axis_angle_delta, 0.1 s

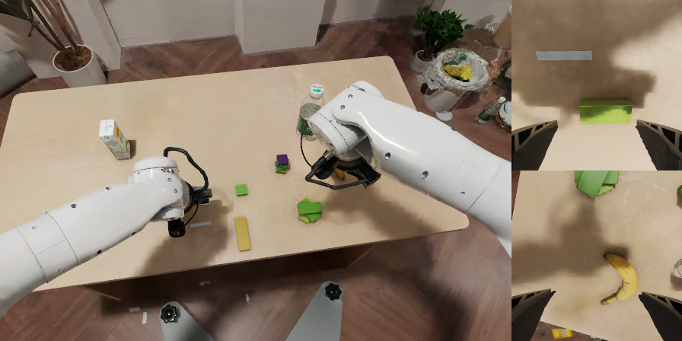R 505 -239 146, 16 -30 -94, 88 48 0, 79. L 508 146 42, 34 1 -94, -5 100 0, 73. Camera 175 13 772, 47 -6 -88, -11 -99 1

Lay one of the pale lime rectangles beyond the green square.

right position: 0.0 0.0 0.0; rotation: -0.53 -0.80 -0.28 0.1
left position: 0.4 0.8 -0.2; rotation: 0.61 0.14 0.78 0.2
